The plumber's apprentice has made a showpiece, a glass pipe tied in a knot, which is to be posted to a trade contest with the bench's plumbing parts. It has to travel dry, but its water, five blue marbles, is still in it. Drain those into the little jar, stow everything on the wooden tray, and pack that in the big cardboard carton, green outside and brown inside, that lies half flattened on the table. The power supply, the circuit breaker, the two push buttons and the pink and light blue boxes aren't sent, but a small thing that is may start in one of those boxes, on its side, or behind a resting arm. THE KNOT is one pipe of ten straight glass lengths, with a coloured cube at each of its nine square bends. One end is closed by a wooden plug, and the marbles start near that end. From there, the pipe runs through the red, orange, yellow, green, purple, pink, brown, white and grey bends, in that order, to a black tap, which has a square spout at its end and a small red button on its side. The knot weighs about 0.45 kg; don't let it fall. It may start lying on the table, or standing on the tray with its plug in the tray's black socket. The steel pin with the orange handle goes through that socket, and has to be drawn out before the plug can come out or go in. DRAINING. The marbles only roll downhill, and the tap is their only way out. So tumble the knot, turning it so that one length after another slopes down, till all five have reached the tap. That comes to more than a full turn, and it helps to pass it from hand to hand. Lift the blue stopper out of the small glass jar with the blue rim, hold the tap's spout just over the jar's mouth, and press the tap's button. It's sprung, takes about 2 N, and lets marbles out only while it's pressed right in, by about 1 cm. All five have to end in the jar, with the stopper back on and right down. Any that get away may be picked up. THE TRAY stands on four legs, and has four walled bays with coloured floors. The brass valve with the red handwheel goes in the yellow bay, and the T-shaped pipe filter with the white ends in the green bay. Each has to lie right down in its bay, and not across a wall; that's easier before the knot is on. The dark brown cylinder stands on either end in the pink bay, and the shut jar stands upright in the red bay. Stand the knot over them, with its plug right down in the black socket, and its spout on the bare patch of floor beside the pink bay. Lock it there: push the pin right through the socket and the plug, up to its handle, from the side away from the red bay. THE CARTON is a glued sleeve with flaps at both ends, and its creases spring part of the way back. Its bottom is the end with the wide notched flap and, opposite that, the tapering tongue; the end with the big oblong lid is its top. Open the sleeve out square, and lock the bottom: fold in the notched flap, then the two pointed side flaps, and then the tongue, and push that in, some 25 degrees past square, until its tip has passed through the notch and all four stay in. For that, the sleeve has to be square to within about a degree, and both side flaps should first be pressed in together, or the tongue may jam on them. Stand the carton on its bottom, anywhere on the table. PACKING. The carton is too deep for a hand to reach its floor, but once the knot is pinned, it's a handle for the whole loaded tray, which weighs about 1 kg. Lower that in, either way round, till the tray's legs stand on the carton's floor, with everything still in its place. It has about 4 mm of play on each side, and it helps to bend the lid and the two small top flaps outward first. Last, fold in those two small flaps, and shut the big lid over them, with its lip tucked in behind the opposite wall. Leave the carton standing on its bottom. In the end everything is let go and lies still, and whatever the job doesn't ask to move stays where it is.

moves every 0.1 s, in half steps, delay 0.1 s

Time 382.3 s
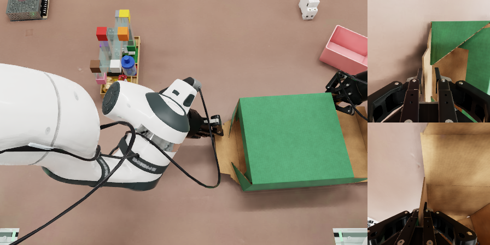C567 R598691348436577504504508400004e619544278 L527693324567574507574433500020e425565270

L478476496
L466464493
L456452491
L450462487498502488500
L446474485498502478500
